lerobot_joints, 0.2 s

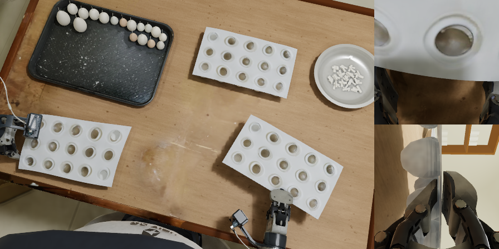R joints -132 -61 76 -96 -166 35 19, 308 -259 86, 100 5 -7, 7 -1 100, 3. L joints 70 -23 -26 -66 90 -47 18, 272 477 14, 3 -34 -94, -98 -20 5, 101. Camera 144 -45 1119, 26 7 -96, 25 -97 0
{"right_j1.pos": -131.5, "right_j2.pos": -61.4, "right_j3.pos": 75.5, "right_j4.pos": -96.0, "right_j5.pos": -166.1, "right_j6.pos": 35.5, "right_j7.pos": 19.5, "right_grip.pos": 3, "left_j1.pos": 70.4, "left_j2.pos": -23.3, "left_j3.pos": -26.4, "left_j4.pos": -65.6, "left_j5.pos": 90.0, "left_j6.pos": -46.9, "left_j7.pos": 17.9, "left_grip.pos": 80}

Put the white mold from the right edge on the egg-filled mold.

{"right_j1.pos": -131.6, "right_j2.pos": -61.5, "right_j3.pos": 75.5, "right_j4.pos": -96.6, "right_j5.pos": -166.4, "right_j6.pos": 35.6, "right_j7.pos": 19.8, "right_grip.pos": 0, "left_j1.pos": 70.4, "left_j2.pos": -23.3, "left_j3.pos": -26.4, "left_j4.pos": -65.6, "left_j5.pos": 90.0, "left_j6.pos": -46.9, "left_j7.pos": 17.9, "left_grip.pos": 79}
